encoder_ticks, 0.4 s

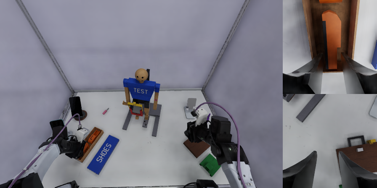R joints -3 47 49 -40 -20 -15, 251 -271 213, 77 30 -56, 37 -93 0, 40. L joints 17 71 34 -36 17 41, 214 345 37, 38 -19 -91, -44 -90 0, 29. Camera -79 -18 836, 69 -1 -72, -2 -100 0
2011,2580,2604,1592,1817,1878,40,2244,2851,2439,1638,2236,2513,29

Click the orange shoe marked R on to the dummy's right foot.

2011,2580,2604,1592,1817,1878,40,2244,2852,2437,1647,2236,2513,29
